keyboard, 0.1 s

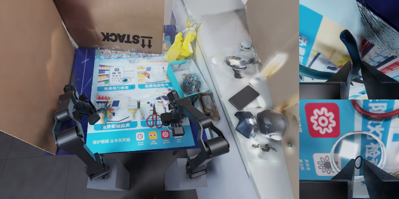R 157 886 354, 0 100 1, -8 -1 100, 8. L -298 869 422, 34 91 24, -58 0 81, 11. Camera 918, 1 86 50, 100 -2 0

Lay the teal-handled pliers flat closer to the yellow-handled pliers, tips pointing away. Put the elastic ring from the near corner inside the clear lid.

R> f1 x8 L> d4 f3 q6 x11
